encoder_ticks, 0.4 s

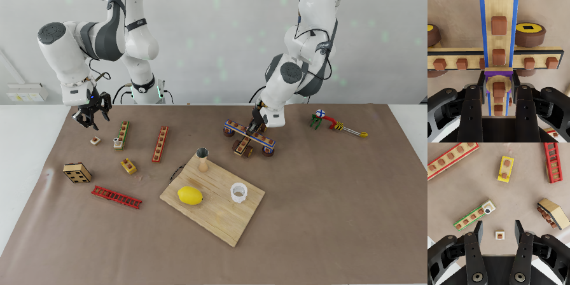R joints -22 -19 15 -130 5 113 -64, 459 -443 219, 0 0 -100, 82 -57 0, 50. L joints -56 -3 22 -132 -17 128 -77, 406 112 105, -14 -22 -97, 84 -55 0, 31. Camera 1043 -50 897, -59 1 -81, 1 100 1
1800,1837,2221,568,2107,3333,1320,50,1406,2010,2301,540,1854,3508,1168,31

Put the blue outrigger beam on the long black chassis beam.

1800,1837,2221,568,2107,3333,1320,50,1403,2031,2300,567,1851,3501,1153,0
